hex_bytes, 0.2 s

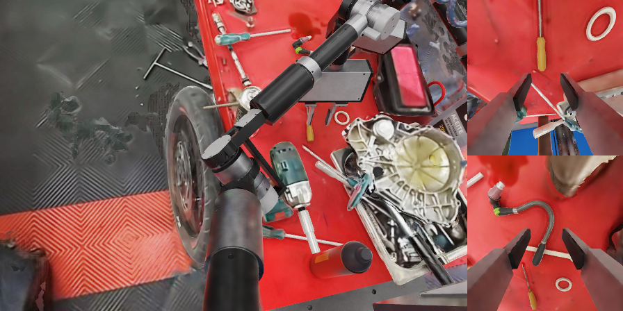R 359 761 596, -7 98 19, 98 10 -17, 38. L 281 761 398, 8 95 -29, 100 -8 2, 36. Camera 835, 9 93 36, 100 -10 0

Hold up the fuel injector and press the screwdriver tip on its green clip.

8088087E18008008008917FD8037DF800800800909
